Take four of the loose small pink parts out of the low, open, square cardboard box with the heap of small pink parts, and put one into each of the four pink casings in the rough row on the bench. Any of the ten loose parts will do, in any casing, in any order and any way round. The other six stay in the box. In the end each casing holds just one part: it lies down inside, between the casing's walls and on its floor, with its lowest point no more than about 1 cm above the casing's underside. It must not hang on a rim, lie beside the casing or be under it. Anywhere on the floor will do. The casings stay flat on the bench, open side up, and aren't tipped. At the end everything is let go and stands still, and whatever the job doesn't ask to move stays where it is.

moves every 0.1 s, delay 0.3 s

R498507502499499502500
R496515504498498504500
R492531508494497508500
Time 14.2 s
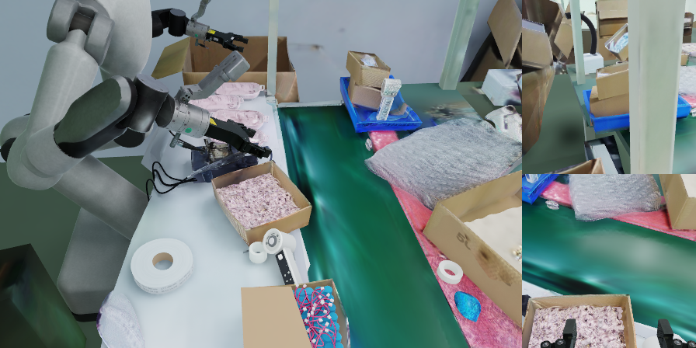C540 R495624426575557535543499410070e380627420 L482653618595524481481500402070e347636597

R489543511492495512500e485479489
R486550513491494514500e485474486
R484554513490494515500
R484553514490494514500
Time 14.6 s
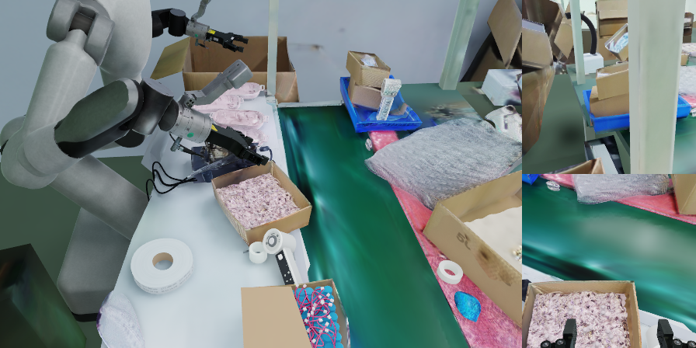C540 R493633429568565534546498411070e379624418 L482653618595524481481500402070e347636597

R484551514490493513500
R486544512491494511500
R488537510492495510500
R492524507495496506500
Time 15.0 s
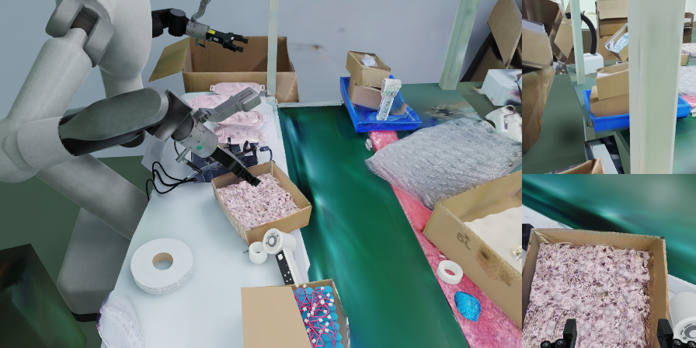C540 R487655434551581528554495416070e376617414 L482653618595524481481500402070e347636597

R496515504497497504500
R498508501e502494496
R500502500
hold
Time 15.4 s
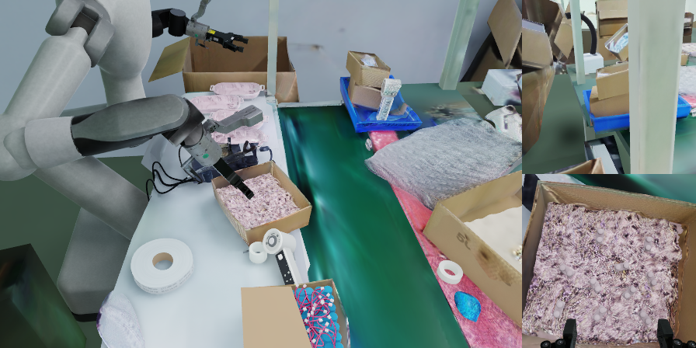C540 R484665437541588524559494419070e378614412 L482653618595524481481500402070e347636597

hold
hold
hold
R501502502499498501495
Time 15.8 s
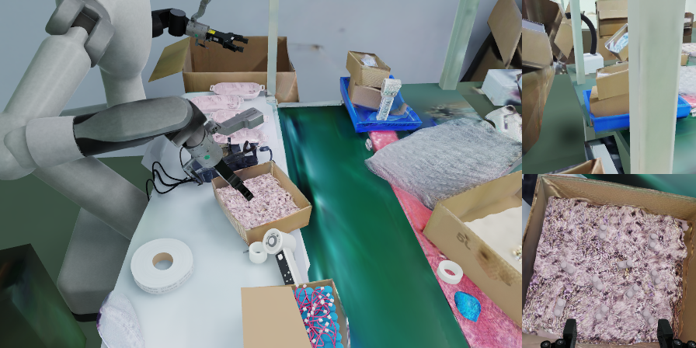C540 R484666437541588524559494420070e380612410 L482653618595524481481500402070e347636597

R502504504498495503495
R508511512495492507492
R513515519493489509492
R513512516491487509492
R511508509490487508492
R508504504491487507492
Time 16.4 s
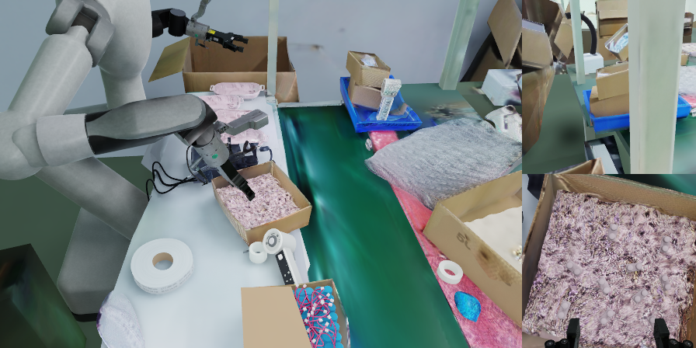C540 R486672442528594522569496428060e391606406 L482653618595524481481500402070e347636597

R507500500493487505492e534473496
R507498499494486504492e526489501
R507498499494484505492
R508498503496485504492
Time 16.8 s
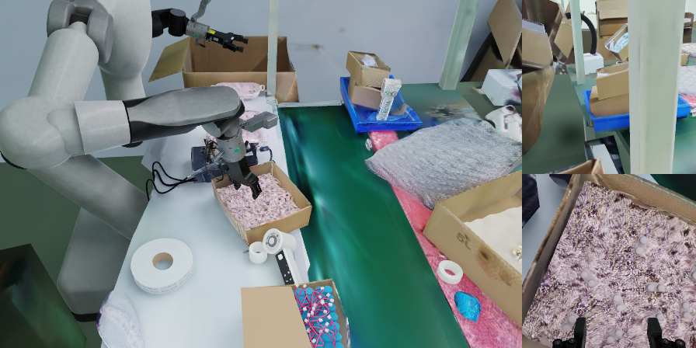C540 R487675445515598516581497441051e406598403 L482653618595524481481500402070e347636597

R508498505497487502492
R505500503498491501492
R503502503499495501492
R502502501499498500492e505495500
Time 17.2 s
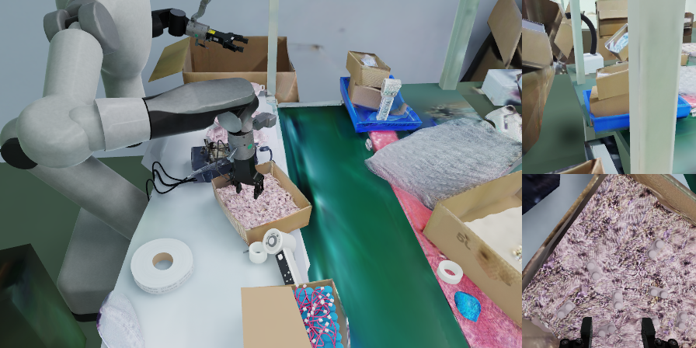C540 R488675444505599510591500459040e413598404 L482653618595524481481500402070e347636597

R501501502500499500492e503493499
R502498499500499500492
R502499500500499500492
R500500500500500500492
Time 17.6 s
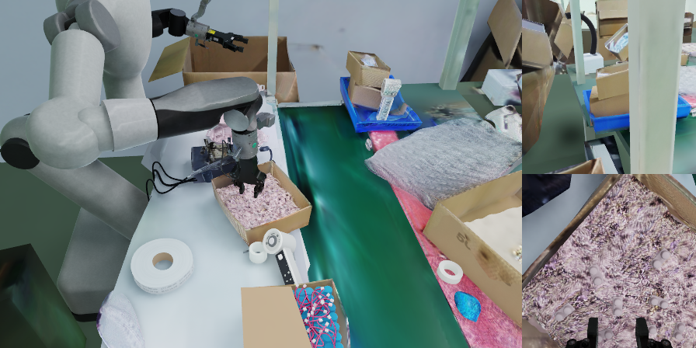C540 R488676445504599509593500463030e415599405 L482653618595524481481500402070e347636597

R500500500500500500494
hold
hold
hold
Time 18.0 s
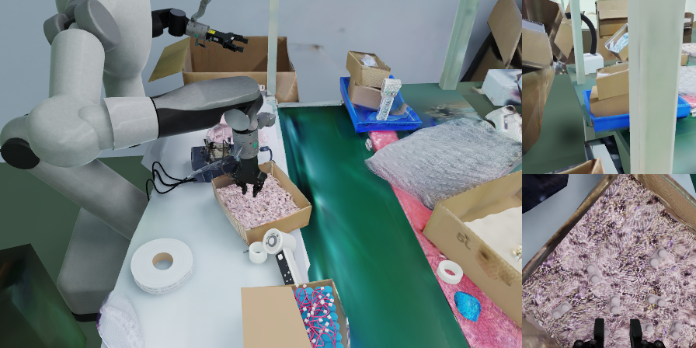C540 R488676445504599510593500464020e416598404 L482653618595524481481500402070e347636597

hold
R501508501
R501515502
R499521503
R499522502
R498516502
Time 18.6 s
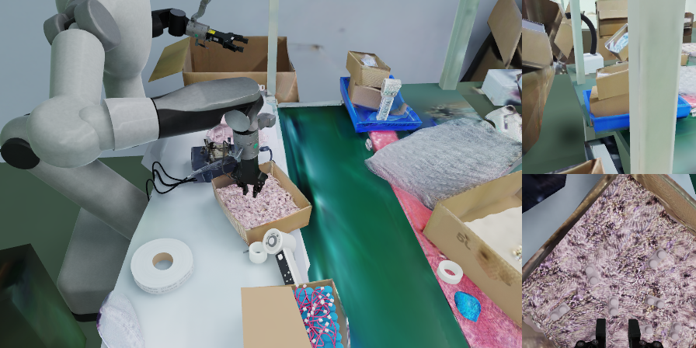C540 R489679445504599509593500464019e416600405 L482653618595524481481500402070e347636597

R499510502e503498500
R500506501500500500495e503495499
R501502498500500499495
R501501498500500500492
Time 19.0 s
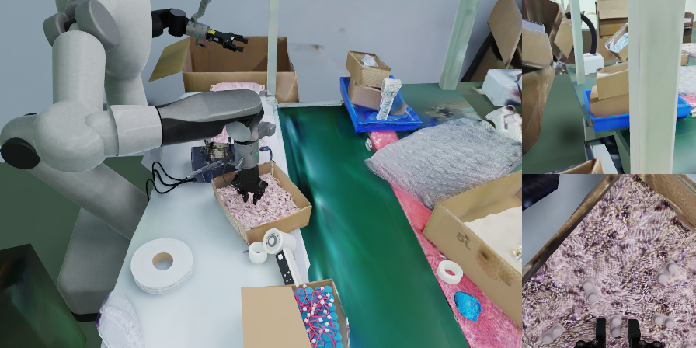C540 R488685446503599510593500464019e417601406 L482653618595524481481500402070e347636597

R499501499500501500493
R500501500500501500494
R499501501500500500495
R499500500500500500495
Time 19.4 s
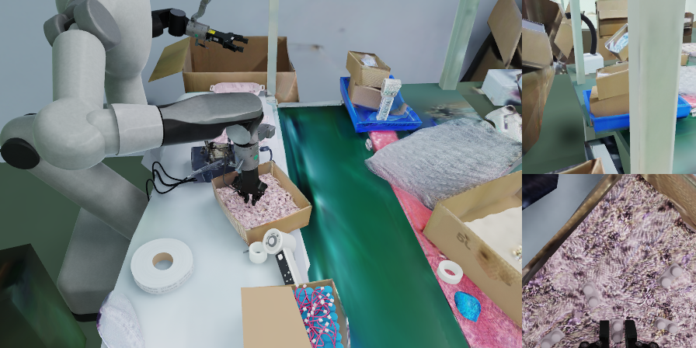C540 R489685445504599510593500464010e417600406 L482653618595524481481500402070e347636597

R500500500500500500495
R499500500500500500495
R500500500500500500506
R500491500
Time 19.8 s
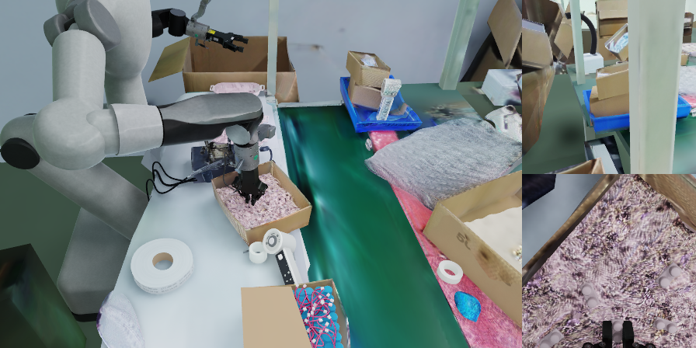C540 R489685446504599510593500464008e417600405 L482653618595524481481500402070e347636597

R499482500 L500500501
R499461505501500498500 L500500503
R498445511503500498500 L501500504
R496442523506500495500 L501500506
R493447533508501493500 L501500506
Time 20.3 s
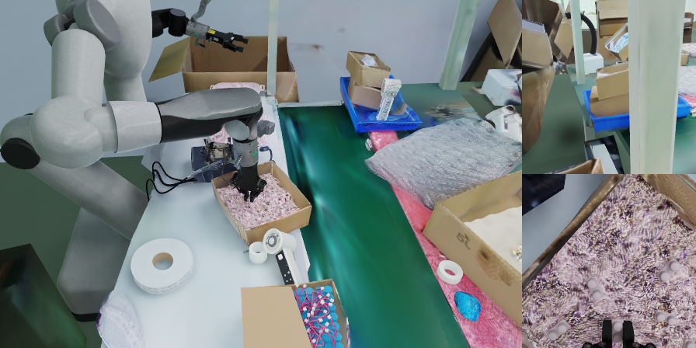C540 R487678447503599511593501463009e416597404 L481653619595524481481500402070e347636597

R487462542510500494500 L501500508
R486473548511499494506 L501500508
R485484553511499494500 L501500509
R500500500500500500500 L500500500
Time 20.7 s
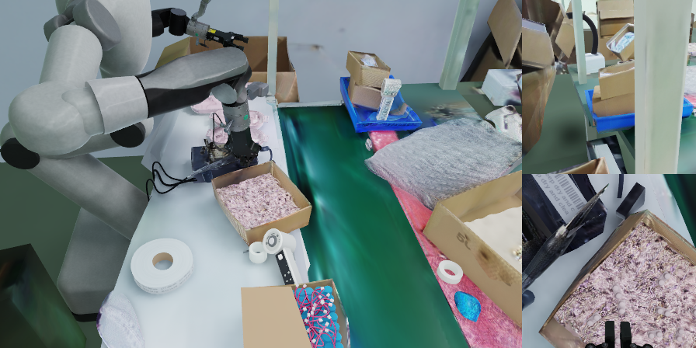C540 R484656463512596525593498462004e412589402 L482653621595524481481500402070e348636599

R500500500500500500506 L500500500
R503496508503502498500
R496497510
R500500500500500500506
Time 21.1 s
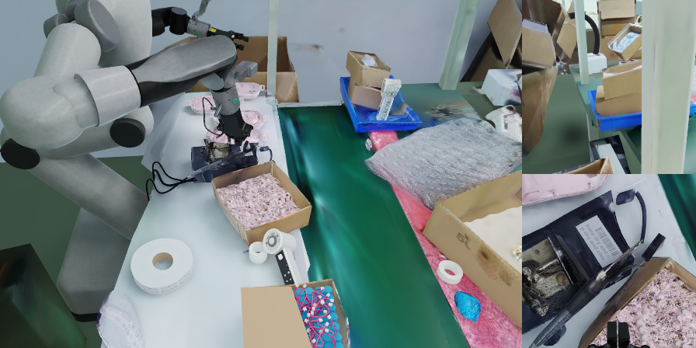C540 R483654469515594529592497462000e411586402 L482652622595524481481501402070e349637600

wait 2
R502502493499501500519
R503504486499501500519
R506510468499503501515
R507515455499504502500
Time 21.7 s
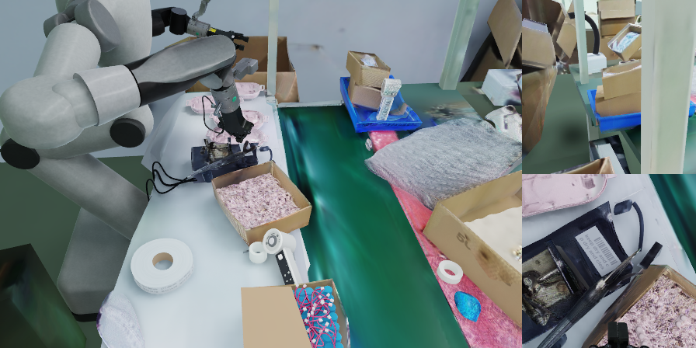C540 R482654471515594531593497462004e410585401 L482653622595524481481501402070e348637599

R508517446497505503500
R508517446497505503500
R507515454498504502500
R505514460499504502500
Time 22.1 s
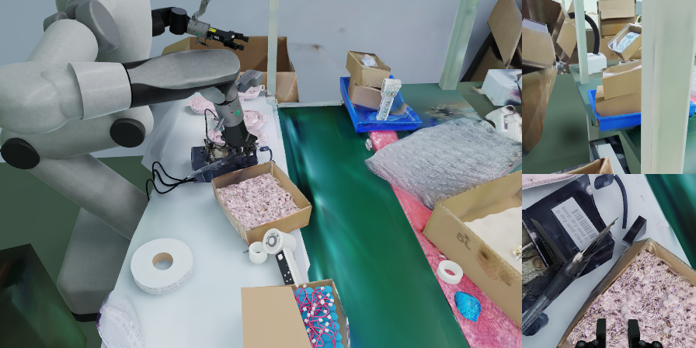C540 R485658456515594530591498459018e407579401 L482653622595524481481500402070e348637599

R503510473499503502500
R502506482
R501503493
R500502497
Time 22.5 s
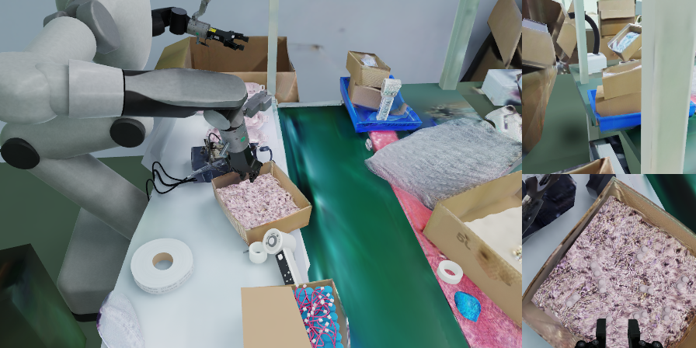C540 R488663441514595527589500455018e406576401 L482653622595524481481500402070e348637599

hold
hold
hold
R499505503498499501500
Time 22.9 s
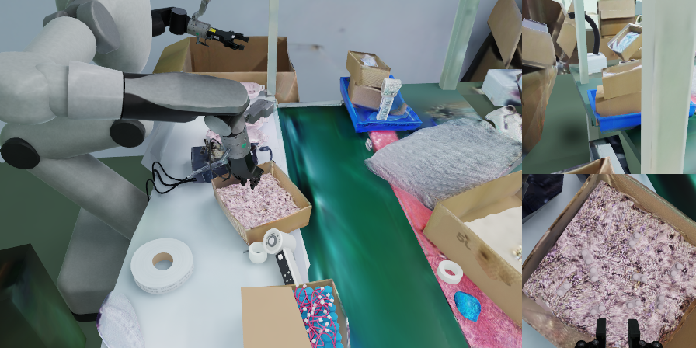C540 R488664439514595527589500454018e407578401 L482653622595524481481500402070e348637599

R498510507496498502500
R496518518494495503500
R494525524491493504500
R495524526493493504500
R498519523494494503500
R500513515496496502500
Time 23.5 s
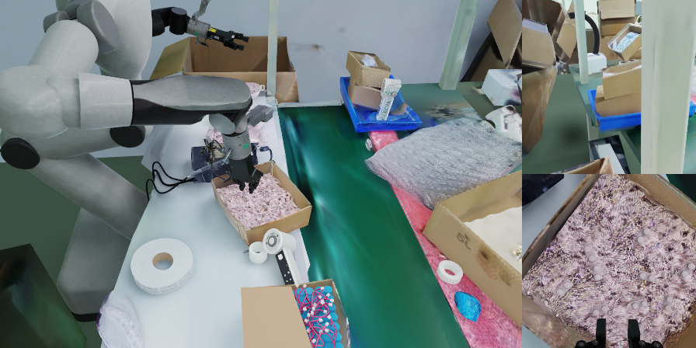C540 R486671442508598516591499459018e410586402 L482653622595524481481500402070e348637599

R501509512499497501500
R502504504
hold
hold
